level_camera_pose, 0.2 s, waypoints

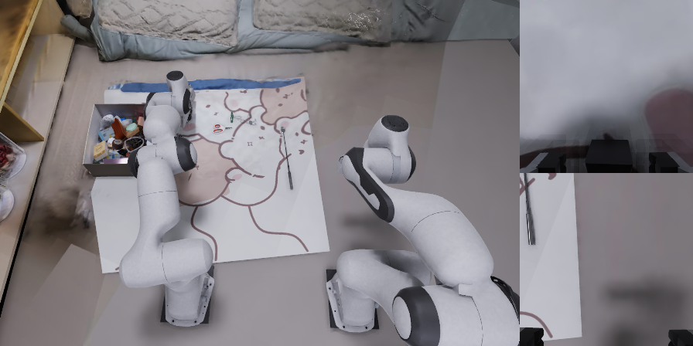R 366 909 484, 2 100 -2, 100 -2 -1, 78. L -343 1195 967, -1 100 6, -19 6 -98, 51. Camera 1219, 1 88 47, 100 -1 0
R591727371502600498600498499078 L414799492499600506481506402051

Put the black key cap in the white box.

L414799492499600506481506402031
